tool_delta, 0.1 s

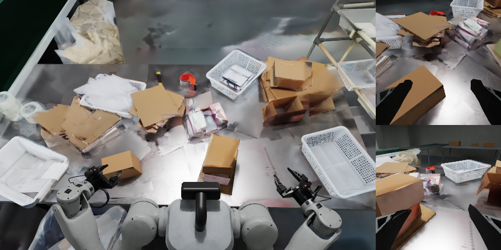R 432 991 395, -36 25 90, 93 1 37, 82. L -371 984 417, 34 56 75, 92 -1 -40, 82. Camera 1281, -1 83 56, 100 1 0

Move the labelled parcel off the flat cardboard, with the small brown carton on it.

L501501506498501501500
